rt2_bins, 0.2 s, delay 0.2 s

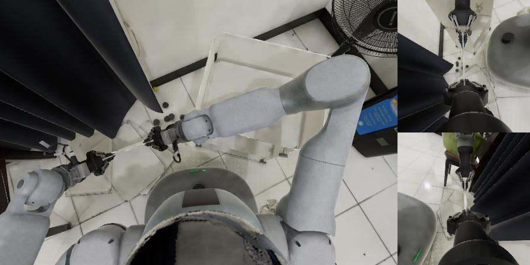R 296 215 458, -2 73 -68, 90 32 32, 5. L 259 340 435, 41 -27 -87, -89 -32 -32, 5. Camera 136 5 1243, 24 -1 -97, -4 -100 0

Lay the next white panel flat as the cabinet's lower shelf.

0 129 128 128 128 128 128 255 127 127 128 128 129 128 196
